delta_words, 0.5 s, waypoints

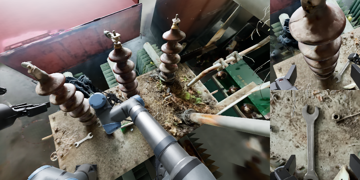R -174 767 147, -2 100 1, 82 3 -58, 88. L -390 421 110, -1 86 51, 100 -2 5, 87. Camera 857, 2 92 39, 100 -2 0

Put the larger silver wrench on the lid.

R left 25 down 32 near 17 cw 1
